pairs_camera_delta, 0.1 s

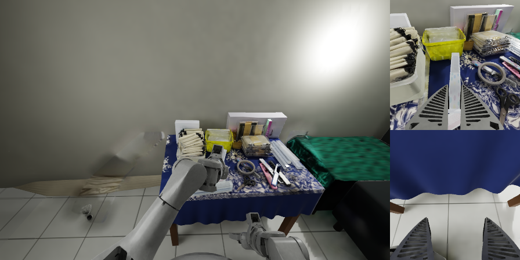R 236 517 775, -3 48 88, 100 2 3, 119. L 119 180 774, 25 16 95, 95 15 -27, 26. Base. Camera 633, 0 -85 -53

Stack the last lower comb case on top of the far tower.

R: position x=+0 y=+0 z=+0 | L: position x=-16 y=+9 z=-11 rotation rx=-0.1 ry=+9.6 rz=+5.7 grip=-7 | base forward=+0 left=+0 turn_left=+0.0
